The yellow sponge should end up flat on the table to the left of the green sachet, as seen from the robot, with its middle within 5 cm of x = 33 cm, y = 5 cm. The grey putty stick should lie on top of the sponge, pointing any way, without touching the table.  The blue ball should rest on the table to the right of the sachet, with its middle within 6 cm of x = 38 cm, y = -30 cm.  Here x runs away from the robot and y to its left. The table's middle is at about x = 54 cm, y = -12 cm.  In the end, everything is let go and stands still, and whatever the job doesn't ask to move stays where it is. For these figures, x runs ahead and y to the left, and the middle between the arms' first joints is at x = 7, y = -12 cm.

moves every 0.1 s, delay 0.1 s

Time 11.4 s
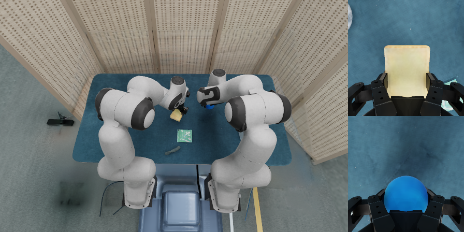C563 R558787414500600497403499475049e571647328 L504788402501600496589497454056e457647331

R498490410503494500490 L443488435501513502490
R499492410503494499490 L442489434502513502490
R500499417504494499490 L443493435502513503490
R500506423504495499490 L444497436502514503490
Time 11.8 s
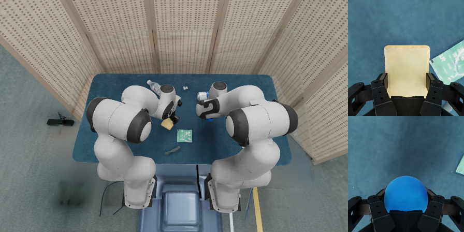C563 R556787391499600496405498469049e569641315 L490788386502600493582494442056e456641318

R501515438504495499490 L447504442502513502490
R501522450504496499490 L451510448503512502490
R501525467503497499490 L461517459503509502490
R500526479502498500490 L471523466502507502490
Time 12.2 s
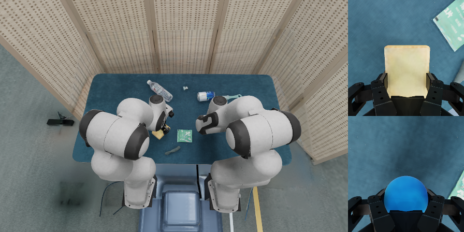C563 R556792374500600498406499466049e568640307 L476790371500600492573495432056e455639306

R499523488 L482525477502505501490
R499521494 L489526486501503501490
R500515496 L493524492
R501509497 L495522495
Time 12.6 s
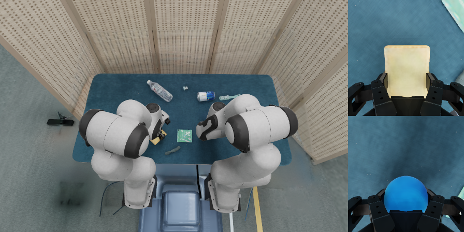C563 R556798371499600499407499464049e568641312 L471796365499600494570497429056e455639308

R502504499 L496516496
R502501500 L497510497
L498505498
L499502500
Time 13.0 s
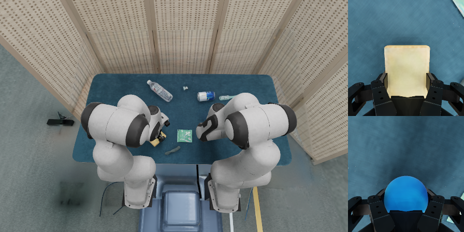C563 R556799370499600498407499464049e568641315 L471800364499600493570496429056e454640315

hold
R501501498
R501501497
R500502497 L499501499
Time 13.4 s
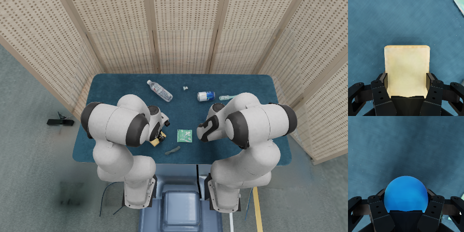C563 R556799371500600499407500464049e568641315 L470800364498600494570497429056e454640315

R500501497 L500501498
R500501497 L500501498
L500501498
hold
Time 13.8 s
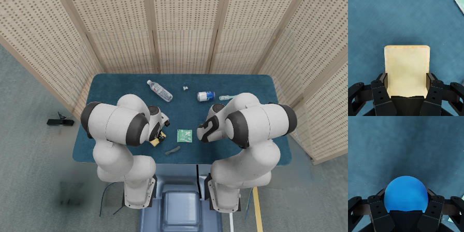C563 R556799370500600499407500464049e568641315 L470800364498600494570497429056e454640315

hold
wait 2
R500502501 L499502499
R500504501 L499504499
R500506500 L499506499
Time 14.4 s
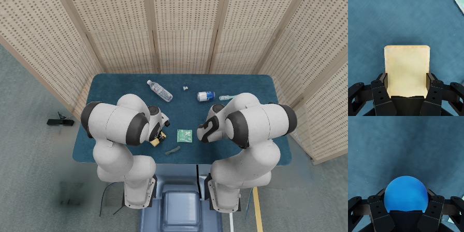C563 R556800370500600500407500464049e568641315 L470801364498600494570497429056e454641316

R500507500 L499507498
R500506500500500500536 L499506499500500499530
R500504500500500500536 L499504499500500499530
R500503501500500500536 L498502500500500500530
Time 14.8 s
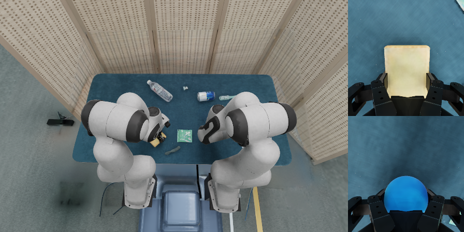C563 R556801370500600500407500464054e569642317 L471802364498600494570497429060e453641318

R499501501500500500525 L497500500500500500521
R499501501500500500513 L497500501500500500510
L497499501
R498501501 L497499501
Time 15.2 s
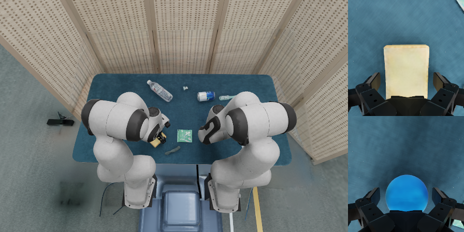C563 R556801370500600500407500464085e569642317 L471803364498600494570497429085e453641319

R498501500 L498499500
R498501501
hold
hold
